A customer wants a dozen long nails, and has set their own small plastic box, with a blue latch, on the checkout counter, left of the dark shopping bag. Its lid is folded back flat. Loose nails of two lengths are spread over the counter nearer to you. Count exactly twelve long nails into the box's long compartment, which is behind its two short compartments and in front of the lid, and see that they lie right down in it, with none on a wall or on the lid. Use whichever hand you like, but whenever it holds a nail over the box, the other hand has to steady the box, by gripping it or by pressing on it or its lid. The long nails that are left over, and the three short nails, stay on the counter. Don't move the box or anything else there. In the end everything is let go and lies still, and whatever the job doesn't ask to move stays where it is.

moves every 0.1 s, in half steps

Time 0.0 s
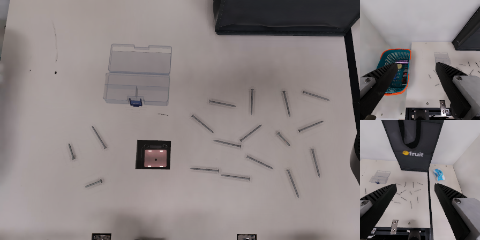C574 R561594273498559581600495506094 L419596273498562578600500503095

R497514506496498500492 L510512515493496489491
R495528513490498499492 L522522530487494477491
R491546521484496498487 L532536545480490466486
R489558528480496498491 L541540551475488461490
R489566529478496499486 L545542555473484457485
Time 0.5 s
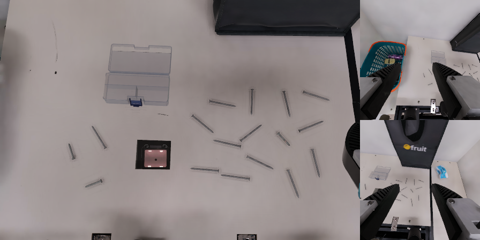C574 R559601275496566575599495509077 L423602279504571570598485510076

R491568529478496499490 L545540553473482457490
R489566526478494499486 L546542551473482459486
R487568524478494499491 L548544549473482459490
R486568520478494499487 L550544546471482461486
R486570518477494497491 L550544544471480461490
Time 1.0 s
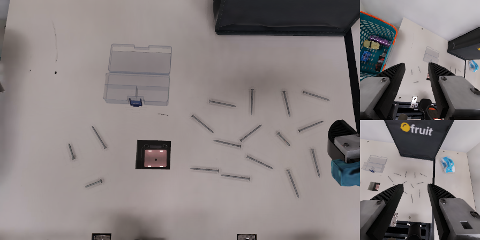C574 R557615279495577563599496513057 L431612289515582555589465529054

R486570514475492497486 L549546542471478463486
R485570512475492497491 L549546538471478463490
R487570508476494499487 L549546538470476465486
R484570504477492497491 L549546538470476467490
R484572500477492497486 L549546538470474469485
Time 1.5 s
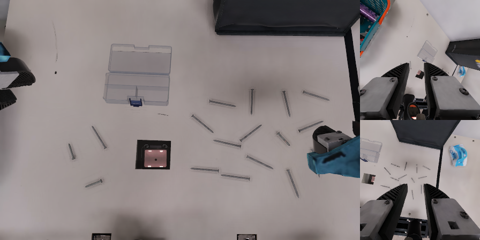C574 R555629280494587549598496518037 L439623295526589539573456552033

R484572498477492497491 L549548534468474470490
R487572494475494497487 L548550532468472470486
R487570492475494497491 L548550532468472472490
R488570487475494497494 L548550528469472474494
R488570485475494497500 L548550528467470474500
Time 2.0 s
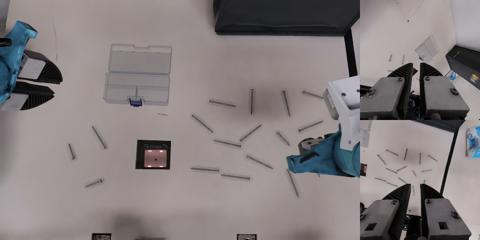C574 R552643278495594533597497522022 L446634301535591523553460575017

R490570481475494497500 L546552527467470476500
R489568479475492497500 L545552525467470476500
R491568475475492497500 L547552522465470478500
R490566471475492497500 L547552520465468480500
R492562469475492495500 L547554519463468480500
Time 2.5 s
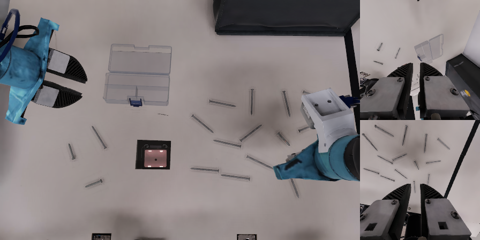C574 R551656272497598517596499527022 L454645305543590509531476592017

R492556469477494497500 L544552515466470482500
R495540478484496498500 L534536512476478487500
R496530482488496497500 L529530511478480489500
R496524484490496497500 L527526509481482490500
R496524484490496499500 L527526509481482490500
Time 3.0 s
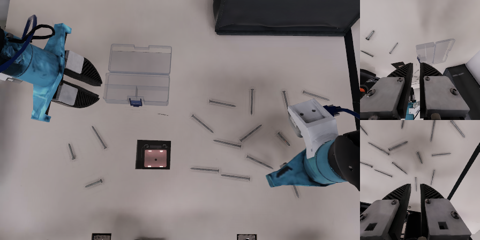C574 R550663269498600508596500530022 L458654306549587500515492598017

R499518488492498499500 L523520507485488492500
R501516490494498499500 L521516506489490493500
R499516490494498499500 L521512506489490495500
R499516488492498499500 L521514506489490495500
R499516488492498499500 L519514506489490495500
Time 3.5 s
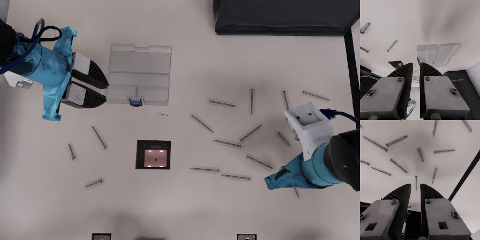C574 R550665267499600505595500530022 L460657307550586496508500600017

R499516488492498499500 L519514504491490493500
R498516486492498499500 L519514504489490493500
R499514488494498499500 L517510504491492495500
R499510492 L514508502494496497500
R499508494 L512502503
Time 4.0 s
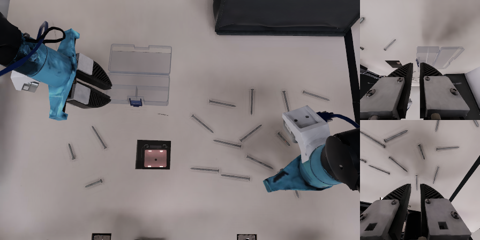C574 R550666266499600502595500531022 L462660308552585495504504600017

R499506494 L510498503
R499506494 L510498501
R499506494 L510500501
R500506496 L510500499
R500504498 L506500499
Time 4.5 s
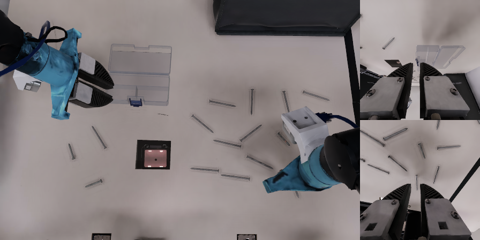C574 R550667265499600501595500531022 L463660308553585495503504600017

hold
hold
hold
R500514498500504500500 L502514496
R500526496500506500500 L501526494
R500524496 L501526494
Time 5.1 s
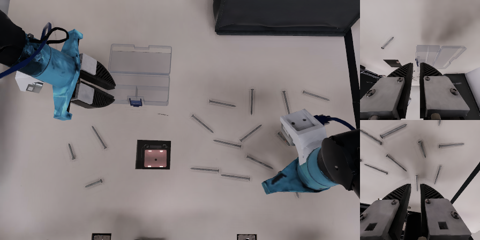C574 R550669265500600501595500530022 L463661308553585495503504600017

R500522498 L499530494
R500522500500506500500 L499528494
R500522500 L500528496
R500516502 L500524496
R500514502 L500522496
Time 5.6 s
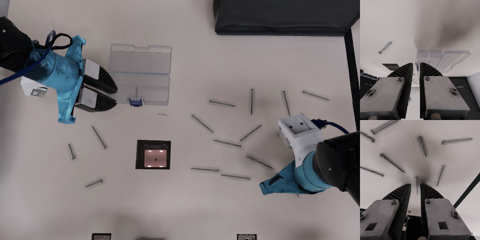C574 R550674264500600500596500529022 L463665307553585495503505600017

R500514502 L500522496
R500514500 L499520494
R502512500 L499520494
R500512500 L500520496
R500508500 L500516496
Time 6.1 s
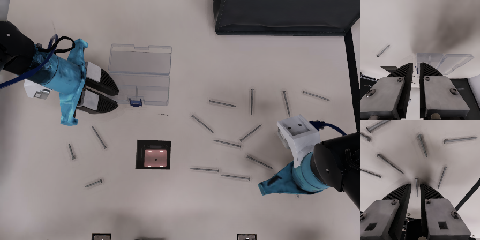C574 R550676264500600500596500529022 L464668307553584495503504600017

R500508502 L498512496
R500506502 L497508494
R500506502 L497506494
R500508502 L497506494
R500506502 L497506494500500500493
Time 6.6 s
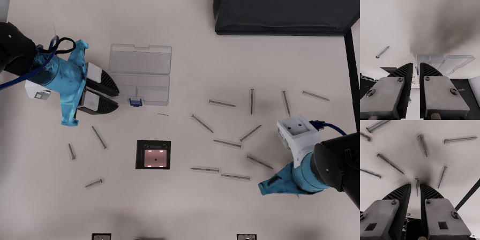C574 R550676264500600500596500529022 L464669307553585495503505600015

R500506502 L500504496500500500493
R500506502
R500508502
R500508502
R500506502
R500506502
R500506502
R500508502
R500506502
R500506502
R500508502
R500508500
R500506502
R500506502
R500508502
R500508502
R500506502
R500506502
R500506502502502500492
R500504502502502500492
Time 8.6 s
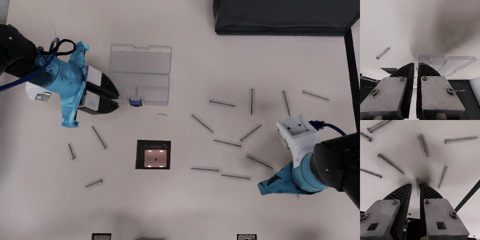C574 R550676264499600500596501529017 L463670307553584494503505600010

R502504502502502500481 L498500500500500500490
R504504500500502500485 L500500500500500500490
R504504500500502498495
R504504498
R504504498
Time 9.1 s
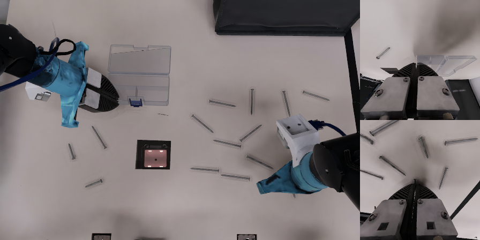C574 R549676265499600501596501528002 L464669307553584495503505600002

R506504497
R504490498
R504476498498498500498
R491462507500488504498
R476448519503478506498
R454446540507470511499
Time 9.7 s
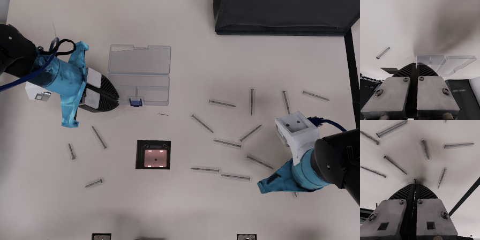C574 R548672266498600501594502533002 L464669307553584495503505600002

R438452552508466513498
R426458555508464515498
R424464554506464515498
R424466554508464515498
R424466554508464513498
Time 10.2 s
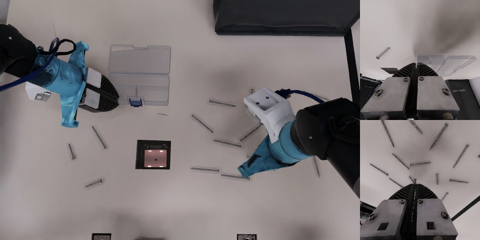C574 R535667277488599505584507553002 L464669307553584495503505600002

R424466554510462513498
R424466554510462513498
R424466554510462515498
R424464552512462515498
R424462552512462513499
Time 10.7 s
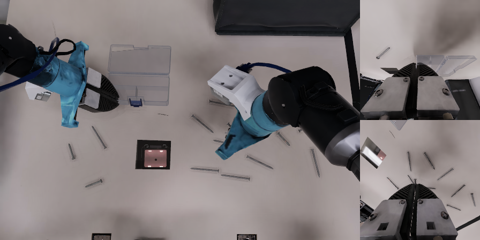C574 R521664287479598507568510572002 L464669307553584495503505600002

R424462552514462512498
R422462554514464512498
R424462552514464512498
R422462552516464512499
R421462550516462512498
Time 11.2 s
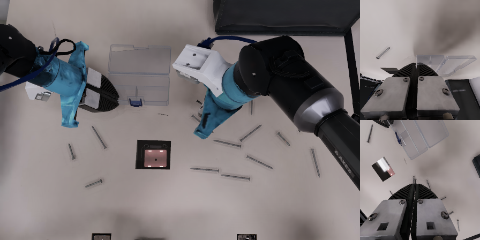C574 R508661299471595509550507587002 L464669307553584495503505600002

R421466550516462512498
R421470550518462512498
R421474550518464512498
R423476550518464512499
R442476535513474510499
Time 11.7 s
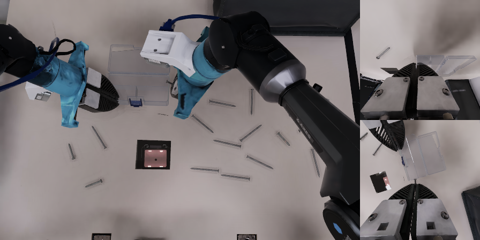C574 R494661309463592511529501596002 L464669307553584495503505600002

R449476530513478510498
R453474528513480508499
R453474530515480508499
R462472523513484508499
R466472518511486509499
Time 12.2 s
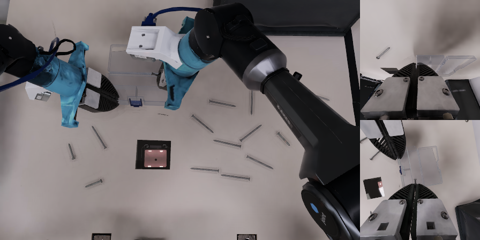C574 R488662314459590511518496598002 L464669307553584495503505600002

R468472518509488507499
R470470518509488507499
R472472516509488507499
R479472509507490505499
R479472507507490505499
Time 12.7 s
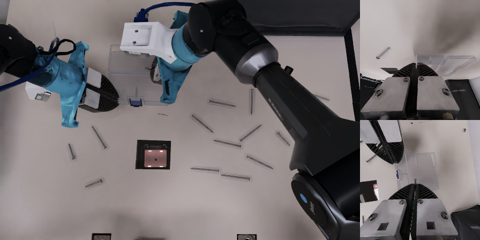C574 R485662317457589512514493599002 L464669307553584495503505600002

R477472507507490505499
R477472507507490505499
R480472504507492505499
R484472502505494505499
R488470499505494505499
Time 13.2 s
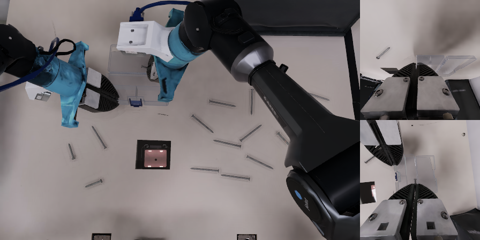C574 R483662318456589512511492599002 L464669307553584495503505600002

R488470499505496505499
R488470501505496505499
R490472501505496505499
R490474501502496504499
R494478499
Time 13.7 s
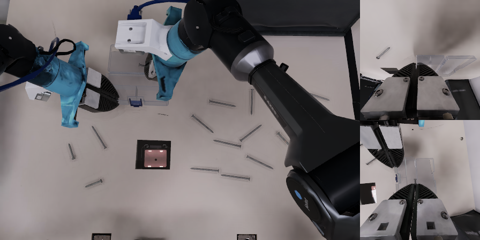C574 R482660318454588513510491599002 L464669307553584495503505600002

R498484498
R500494496
hold
hold
hold
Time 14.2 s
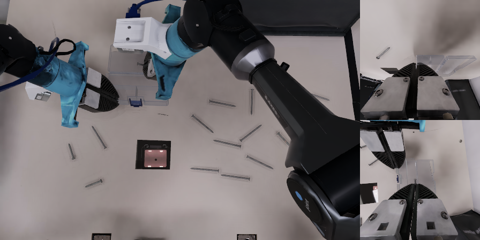C574 R481659318454588512509491599002 L464669307553584495503505600002

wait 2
R501508494
R503516488
R503526490
R501534494
R500540500
R500542502
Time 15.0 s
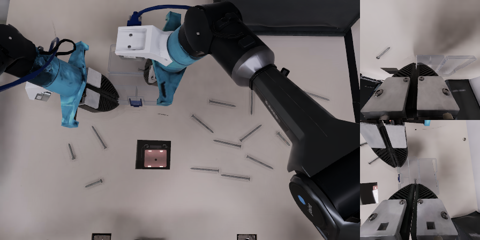C574 R482662316454588512509491599002 L464669307553584495503505600002

R500544502
R502548500
R502544500
R502536500
R502528500500502498514
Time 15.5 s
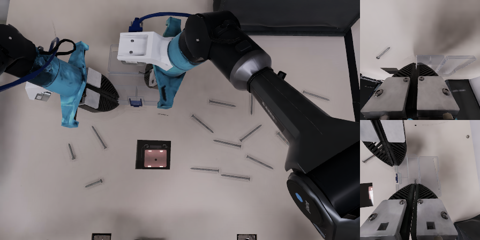C574 R481666316453587513509490599003 L464669307553584495503505600002

R502522500500502498508
R504522498
R504520500
R504518500
R504514500
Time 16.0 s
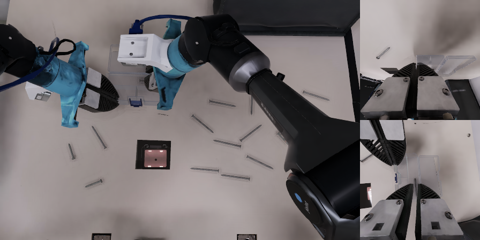C574 R481667316454587514509490599010 L464669307553584495503505600002

R504512500
R504494500
R504476500498500498500
R527476491495504489500
R550480484492506481500
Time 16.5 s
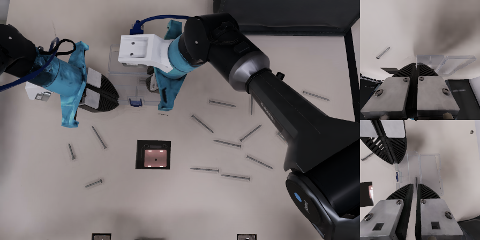C574 R483668315456589512510492599010 L464669307553584495503504600002

R570490477489508473500
R579494474488510471500
R583500472488510469500
R589504471488512469500
R591508473488512469511
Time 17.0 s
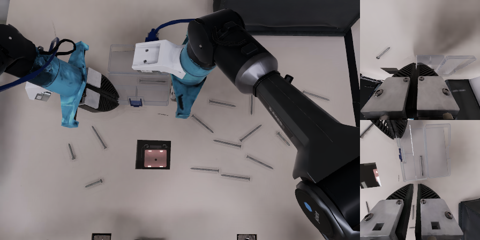C574 R496668310475596506513497599012 L464669307553584495503504600002

R586506475490512471511
R568502482493510477507
R559500485494508481500
R553498488494508483500
R549496488494508485500
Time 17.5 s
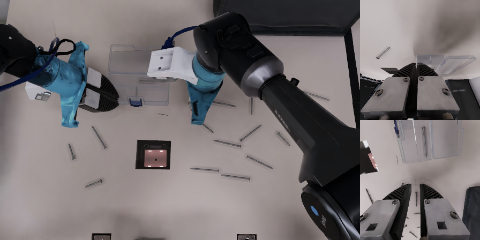C574 R506670306488599503517499599020 L464669307553584495503504600002

R539494491497506488500
R535494494497506490500
R534494494499506490500
R534494494499506490500
R532494494499506490500
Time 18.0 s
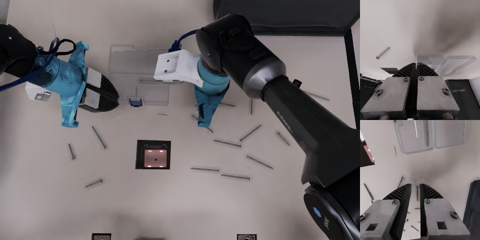C574 R511671305493600501518500598020 L464669307553584495503504600002

R530494494497504490500
R532494494497504490500
R528494495497504492500
R522492497499504494500
R518492498500504496500
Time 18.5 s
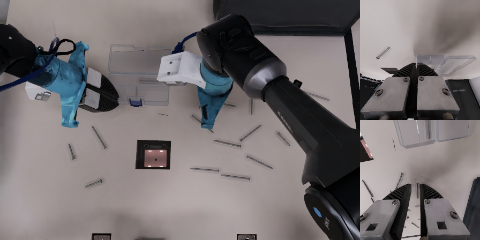C574 R513671304496600500519501598020 L464669307553584495503504600002

R516492498
R516492500
R516490500
R514492500
R508494499
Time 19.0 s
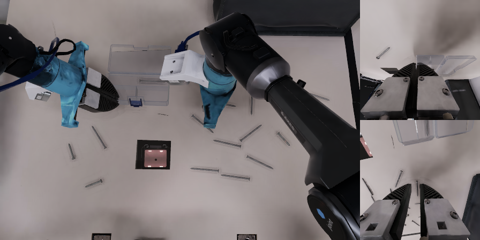C574 R515670304497600500520500598020 L464669307553584495503504600002

R504498500
hold
hold
hold
R512508499498502500500
R526514497498502498500
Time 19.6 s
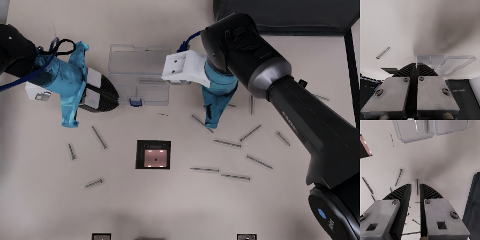C574 R516670304498600499521501598020 L464669307553584495503504600002

R526520497
R516524500498500498500
R505522505
R497520506
R497524504
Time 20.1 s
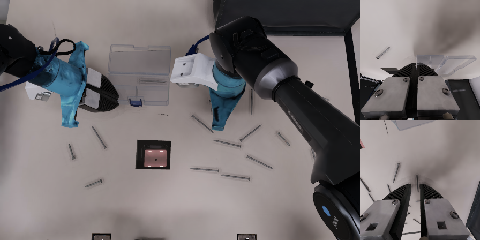C574 R519673303499600498523502597020 L464669307553584495503504600002

R497524504
R498522504
R497518504
R497516504
R497516504
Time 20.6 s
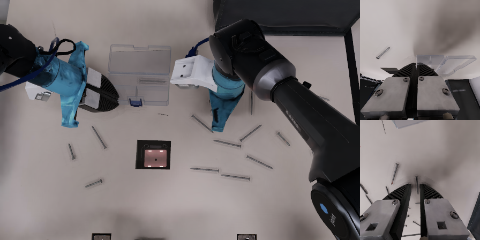C574 R519675303499600498523502597020 L464669307553584495503504600002

R498514502500496500493
R498514502500496500493
R498512502500496500495
R497512504
R498510502
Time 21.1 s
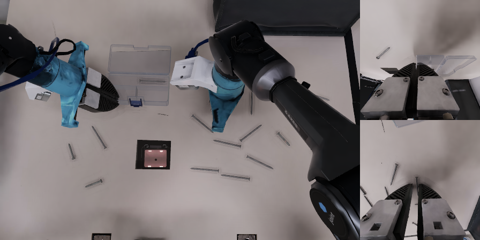C574 R519675303499600498522502598014 L464669307553584495503504600002

R498508502
R498508502500500500487
R498506502500500502487
R498506500
R500506500
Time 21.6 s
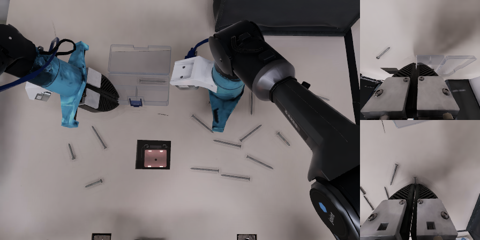C574 R519675303499600498521502598002 L464669307553584495503504600002

R500506500
R500506500
R500494500
R500480500
R490460503503498508498
R483442506504496514498
R463424513509494521498
R446410517511494527498
R432410518512494529498
